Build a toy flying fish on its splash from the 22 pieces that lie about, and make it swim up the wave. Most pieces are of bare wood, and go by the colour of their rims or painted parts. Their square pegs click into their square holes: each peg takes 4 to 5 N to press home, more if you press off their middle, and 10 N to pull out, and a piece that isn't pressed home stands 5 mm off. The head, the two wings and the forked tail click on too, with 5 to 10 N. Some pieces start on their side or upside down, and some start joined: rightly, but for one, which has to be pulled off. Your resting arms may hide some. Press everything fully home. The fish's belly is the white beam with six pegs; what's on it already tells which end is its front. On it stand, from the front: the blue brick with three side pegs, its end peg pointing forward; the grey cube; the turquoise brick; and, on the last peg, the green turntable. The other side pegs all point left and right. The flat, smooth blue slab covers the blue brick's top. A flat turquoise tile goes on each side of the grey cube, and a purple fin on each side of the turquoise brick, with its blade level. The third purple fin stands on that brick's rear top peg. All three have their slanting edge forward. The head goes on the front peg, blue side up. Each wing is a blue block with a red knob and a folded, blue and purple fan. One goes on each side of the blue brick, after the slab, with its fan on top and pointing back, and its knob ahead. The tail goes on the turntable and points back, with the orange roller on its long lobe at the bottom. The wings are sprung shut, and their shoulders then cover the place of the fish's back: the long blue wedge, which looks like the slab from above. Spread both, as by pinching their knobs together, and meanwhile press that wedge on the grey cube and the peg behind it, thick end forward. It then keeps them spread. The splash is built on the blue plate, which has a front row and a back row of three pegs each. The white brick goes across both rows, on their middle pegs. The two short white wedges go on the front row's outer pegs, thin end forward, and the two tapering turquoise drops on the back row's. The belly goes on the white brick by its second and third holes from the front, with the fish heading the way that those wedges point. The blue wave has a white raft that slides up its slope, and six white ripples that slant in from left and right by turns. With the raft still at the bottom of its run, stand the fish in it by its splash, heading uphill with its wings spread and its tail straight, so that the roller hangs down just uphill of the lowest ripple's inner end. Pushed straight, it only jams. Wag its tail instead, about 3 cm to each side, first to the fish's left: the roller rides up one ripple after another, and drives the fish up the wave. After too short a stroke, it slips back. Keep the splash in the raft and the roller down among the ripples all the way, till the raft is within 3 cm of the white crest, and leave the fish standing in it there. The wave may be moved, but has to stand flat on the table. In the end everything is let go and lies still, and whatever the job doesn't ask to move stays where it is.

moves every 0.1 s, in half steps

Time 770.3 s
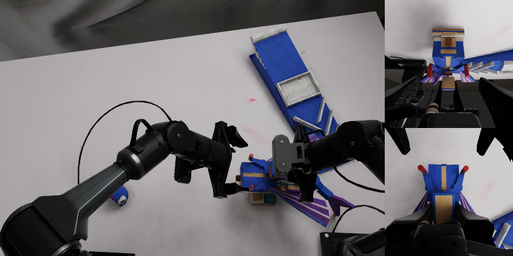C565 R533675297459591502508501600030 L514669299564576494507501600099

L527524497499498508500
L517526500
L513522500
L510518501
L511516500
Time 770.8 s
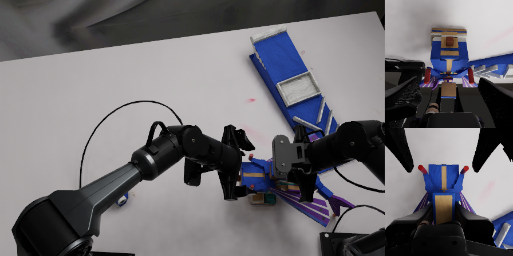C565 R533675297459591502508501600030 L517673298562578495506502600099

L506514500
L509512499
L509512499
L507510498
L505508498
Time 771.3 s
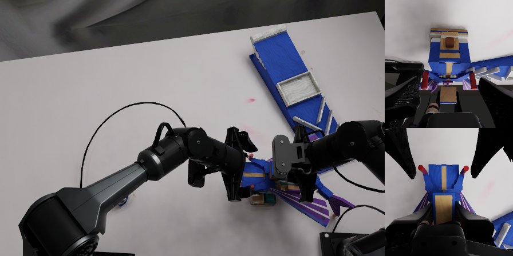C565 R533675297459591502508501600030 L519676298562578495506502600099

L504506499
L503506499
L501504498
hold
hold
